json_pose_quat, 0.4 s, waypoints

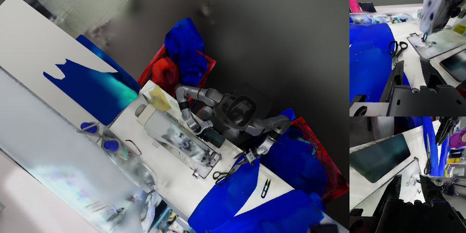R 171 -21 96, 2 73 -68, 38 62 68, 37. L 164 210 81, 82 -39 -41, -41 -91 2, 34. Camera 373 -112 1451, -14 -11 -98, -62 79 0
{"right": {"position": [0.171, -0.021, 0.096], "rotation": [0.066, -0.180, -0.899, -0.394], "gripper": 0.037}, "left": {"position": [0.164, 0.210, 0.081], "rotation": [0.123, 0.823, -0.173, 0.527], "gripper": 0.034}}

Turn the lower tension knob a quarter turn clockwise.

{"right": {"position": [0.189, -0.011, 0.117], "rotation": [-0.077, -0.068, -0.922, -0.374], "gripper": 0.036}, "left": {"position": [0.164, 0.220, 0.083], "rotation": [0.112, 0.826, -0.172, 0.525], "gripper": 0.035}}
